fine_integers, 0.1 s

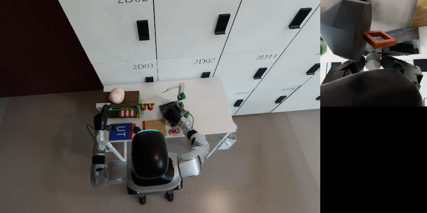R 395 -124 35, 81 -19 -55, 23 97 0, 25, tips -15 69 126, -16 102 124, -50 44 58. L 318 192 155, 46 -75 -48, 82 15 55, 95, tips 19 29 122, 20 140 131, 46 41 54. Camera -126 -34 1085, 46 -1 -89, -7 -100 -2
39483,-12362,3517,2557,21446,-1326,2541,-1500,6863,12649,-1556,10227,12430,-5018,4410,5837,31814,19244,15502,15608,13666,-2120,9500,1935,2940,12213,1962,13994,13064,4603,4057,5426

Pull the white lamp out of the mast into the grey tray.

39382,-12872,3082,2807,21588,-1471,4089,-1549,6554,12716,-1593,10357,12461,-5018,4410,5835,31817,19252,15513,15609,13665,-2117,9500,1935,2940,12213,1962,13994,13063,4603,4057,5426
